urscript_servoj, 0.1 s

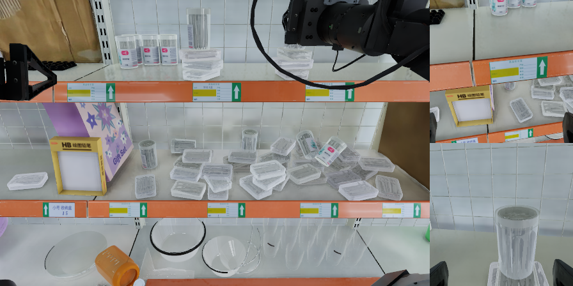R joints 29 59 81 -19 20 -1, 308 -201 424, 99 15 5, 15 -99 0, 80. L joints -40 42 88 -67 -28 -11, 174 263 350, 93 -16 -33, -17 -99 0, 98. Camera -215 -20 438, 89 -2 -46, -2 -100 0
servoj([0.5040, 1.0322, 1.4073, -0.3269, 0.3529, -0.0198]) # right
rq_move(48) # right
servoj([-0.6952, 0.7410, 1.5280, -1.1737, -0.4918, -0.1867]) # left
rq_move(1) # left

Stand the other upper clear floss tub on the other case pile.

servoj([0.9093, 0.9765, 1.4012, -0.3967, 0.8105, -0.0249]) # right
rq_move(0) # left
